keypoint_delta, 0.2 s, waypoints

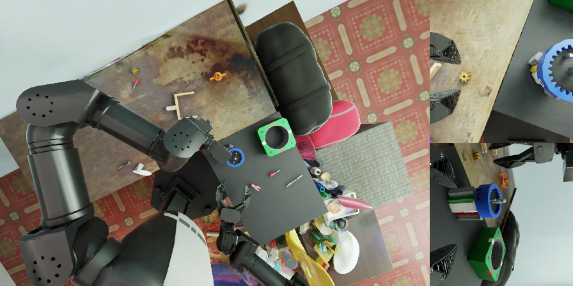R 91 741 -242, 22 25 94, 97 0 -23, 85. L -47 748 -30, 3 100 -3, -68 0 -73, 38. Camera 819, 0 99 -11, 100 0 0

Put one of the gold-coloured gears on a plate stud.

R501501500502499498494499501 L498502501498501509492500503
